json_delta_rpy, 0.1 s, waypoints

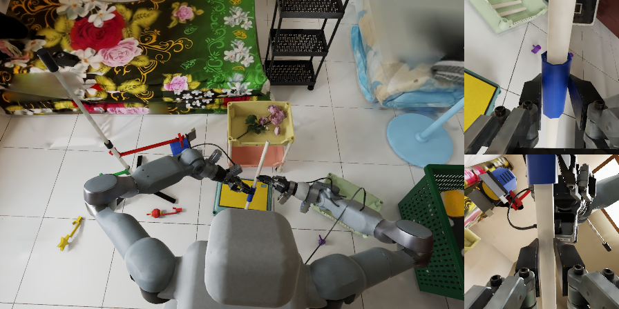R 423 -70 418, 25 97 4, -76 17 62, 14. L 380 -46 360, -21 -85 -49, -79 -14 59, 23. Camera -48 40 1535, 45 1 -89, 6 -100 2

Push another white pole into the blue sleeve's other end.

{"right": {"position": {"x": -1.5, "y": 0.1, "z": -1.2}, "rotation": {"roll": -0.2, "pitch": 0.1, "yaw": 0.1}, "grip": 0.00}, "left": {"position": {"x": 6.2, "y": -2.7, "z": 9.5}, "rotation": {"roll": -0.6, "pitch": -0.3, "yaw": 0.3}, "grip": 0.00}}
